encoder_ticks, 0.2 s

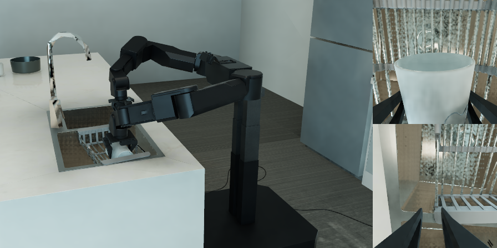R joints -103 25 113 -80 -90 45 65, 582 -94 46, -1 7 -100, 99 14 0, 29. L joints 91 -29 -108 64 82 -46 -56, 651 146 -19, 3 -21 -98, -99 -13 0, 79. Torso joints 164. Base. Camera 959 1772 706, -32 -88 -34, -94 34 0
877,2332,3333,1136,1025,2561,2790,29,3087,1721,818,2776,2986,1522,1416,79,164,0,0,2048

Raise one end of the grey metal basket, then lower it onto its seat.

880,2331,3331,1139,1036,2561,2784,30,3086,1721,816,2774,2987,1524,1413,68,164,0,0,2048
